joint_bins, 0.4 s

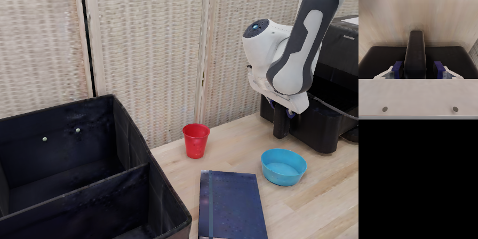R joints 4 20 -25 -136 -51 153 166, 463 -221 104, -3 -50 -86, 100 -5 -1, 55. Camera -88 508 551, 73 -47 -50, -54 -84 2

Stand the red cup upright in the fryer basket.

129 121 129 125 128 125 127 240
